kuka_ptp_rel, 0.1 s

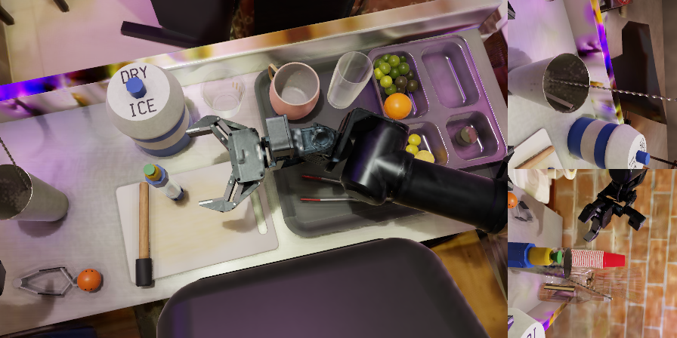R joints -20 -38 59 -107 -32 -7 32, 310 92 195, 1 100 -3, 100 -1 5, 107. L joints 36 7 54 -143 -1 46 -74, 253 422 194, 74 -34 -58, -40 -92 2, 107. Camera 152 15 821, 22 -4 -98, -20 -98 0

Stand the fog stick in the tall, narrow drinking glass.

R: PTP_REL {A1 -1.11, A2 -0.49, A3 2.03, A4 0.45, A5 -1.34, A6 -1.11, A7 -1.68}
